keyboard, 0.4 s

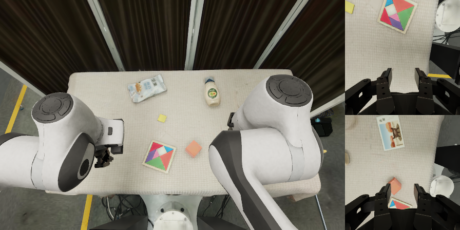R 180 593 167, 0 100 2, 8 2 -100, 41. L -217 630 147, -1 100 -1, 7 -1 -100, 41. Camera 866, -1 92 40, 100 1 0

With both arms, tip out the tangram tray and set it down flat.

R> a40 f43 w10 q4 L> d26 f53 s1 q5
